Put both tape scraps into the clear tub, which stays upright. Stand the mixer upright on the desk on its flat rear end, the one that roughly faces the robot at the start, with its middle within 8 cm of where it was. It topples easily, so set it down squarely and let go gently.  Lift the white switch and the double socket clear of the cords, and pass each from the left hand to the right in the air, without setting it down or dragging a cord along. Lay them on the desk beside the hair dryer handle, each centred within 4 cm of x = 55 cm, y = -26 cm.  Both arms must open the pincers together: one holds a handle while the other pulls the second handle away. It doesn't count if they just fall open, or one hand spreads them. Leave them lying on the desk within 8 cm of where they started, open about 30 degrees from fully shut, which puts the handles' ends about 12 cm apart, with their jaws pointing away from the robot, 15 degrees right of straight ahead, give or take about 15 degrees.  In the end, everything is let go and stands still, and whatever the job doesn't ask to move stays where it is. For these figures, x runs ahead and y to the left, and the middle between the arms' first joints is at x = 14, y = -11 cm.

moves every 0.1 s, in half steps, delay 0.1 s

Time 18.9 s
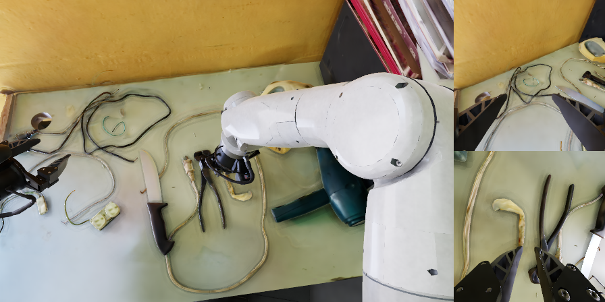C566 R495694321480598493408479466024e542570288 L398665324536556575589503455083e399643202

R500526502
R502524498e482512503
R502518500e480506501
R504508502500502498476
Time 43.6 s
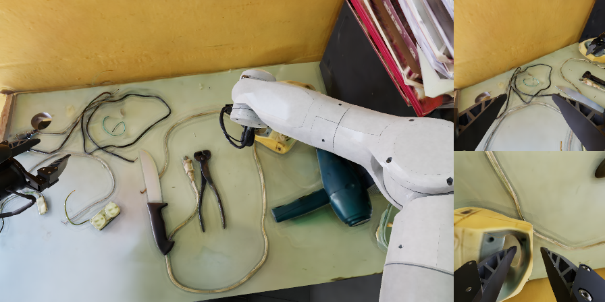C566 R517690359509594533403500525045e564597287 L398665324536556575589503455083e399643202

R502522506
R504512504500500500460
R502504502500500500460
R500500502500500500469
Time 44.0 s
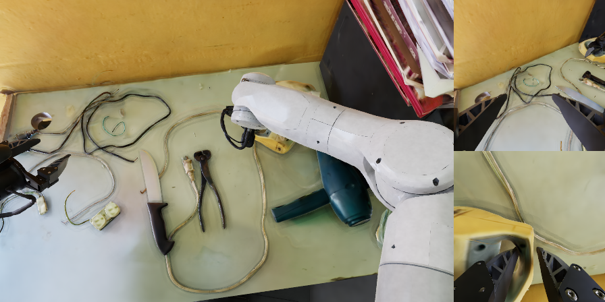C566 R518693360509594533403500525028e562599287 L398665324536556575589503455083e399643202

R498500500500500500476
R498500500500500500476
R498500500500500500476
R503498490500492500490
R509498479500486500490
R514498473500484500490
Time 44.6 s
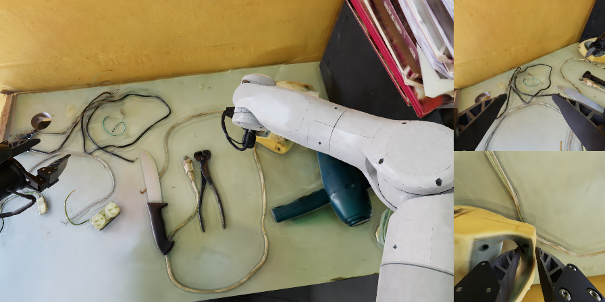C566 R518693358507594533402500522025e564599287 L398665324536556575589503455083e399643202

R516498473500484500490
R518498473500484498490
R517498475500484498490
R515496475500484500490
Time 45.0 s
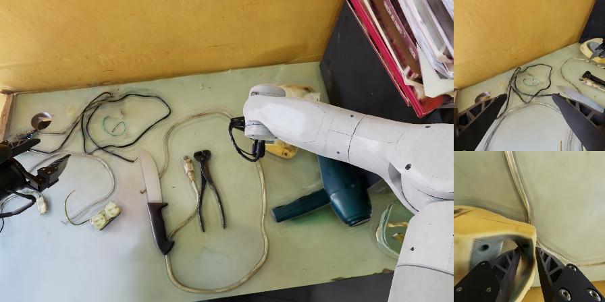C566 R520694353503594534400500510025e570596284 L398665324536556575589503455083e399643202

R515496475502484500490
R514496473502482498490
R511498479500486498490
R509496479500486500490
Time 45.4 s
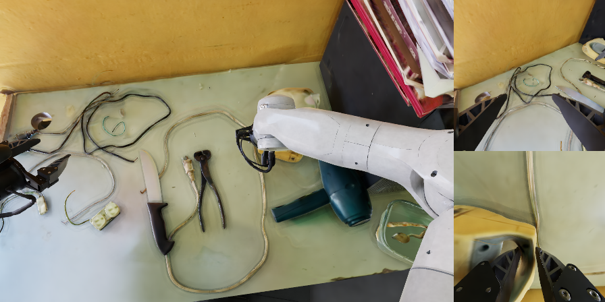C566 R522694347499594534400500498025e576594282 L398665324536556575589503455083e399643202

R509496475500482500490
R508496471500480500490
R507496482500486500490
R505496482500486498490
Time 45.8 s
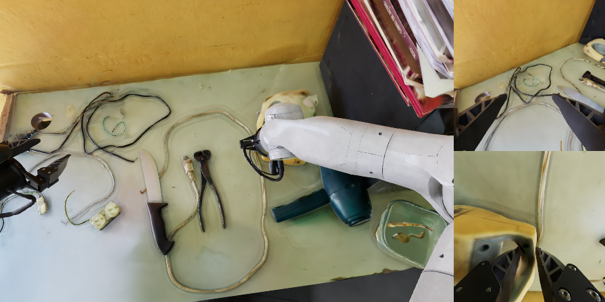C566 R523694342495594533401500486024e581593279 L398665324536556575589503455083e399643202

R505496478502482498490
R502496474502480500490
R503494484500488500490
R501494484500488500490
